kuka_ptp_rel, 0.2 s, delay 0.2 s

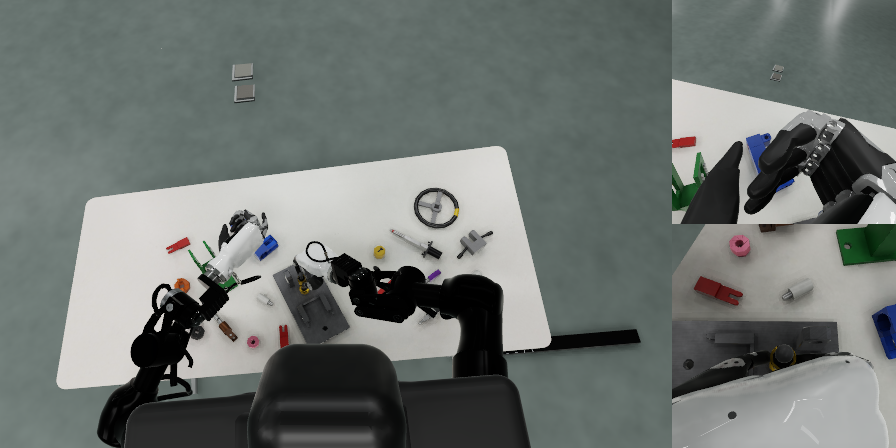R joints 65 -8 2 81 -78 3 -29, 386 54 96, -22 54 -81, 91 41 3, 19, tips -36 125 220, -31 161 204, -40 120 159, -60 125 150, -80 130 142. L joints -18 25 -70 -105 -144 7 -25, 493 176 248, 82 10 -56, 22 -96 16, 84, tips 35 91 227, 24 193 201, 41 123 159, 61 128 151, 82 135 145. Camera 22 -29 1224, 41 -1 -91, -6 -100 -2

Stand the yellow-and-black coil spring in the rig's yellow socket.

R: PTP_REL {A1 -0.26, A2 0.34, A3 -0.22, A4 -0.63, A5 -0.31, A6 -0.25, A7 0.34}
R: GRIP(0.0)
L: GRIP(87.2)
